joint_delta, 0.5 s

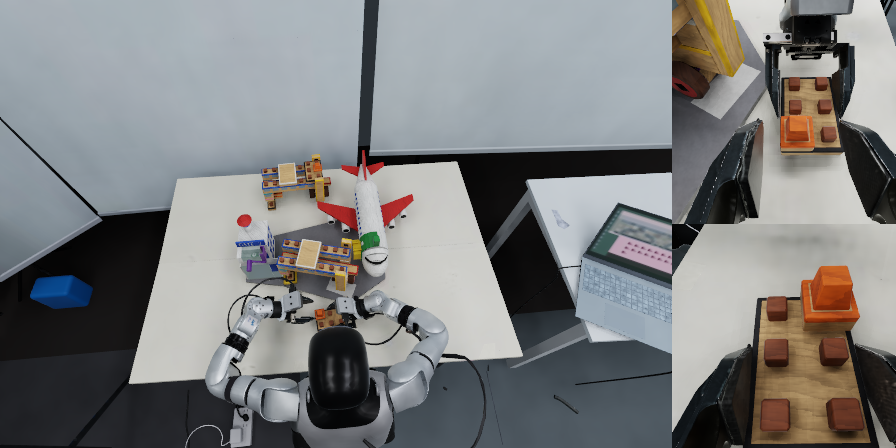R joints -57 -46 71 11 44 -3 42, 250 16 32, -6 86 -50, 100 7 -1, 63. L joints -37 66 -33 -5 -41 12 -57, 263 74 99, 7 -87 -49, -100 -7 -1, 48. Camera -83 6 1153, 52 -3 -85, -9 -100 -2

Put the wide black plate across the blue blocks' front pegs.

R500500500500500500500488 L504496495516509489491499
